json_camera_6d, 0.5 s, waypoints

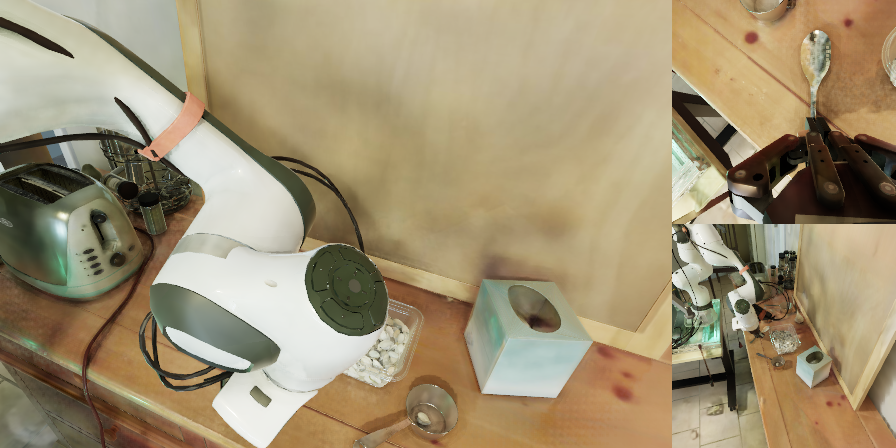R -104 233 534, -34 54 77, 92 3 38, 6. Camera 528, 4 -82 -57
{"arm": {"position": [-0.104, 0.233, 0.534], "rotation": [-0.178, -0.843, 0.508, 0.924, 0.033, 0.380], "gripper": 0.006}}

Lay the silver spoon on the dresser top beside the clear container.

{"arm": {"position": [-0.097, 0.239, 0.535], "rotation": [-0.171, -0.845, 0.506, 0.924, 0.041, 0.380], "gripper": 0.000}}
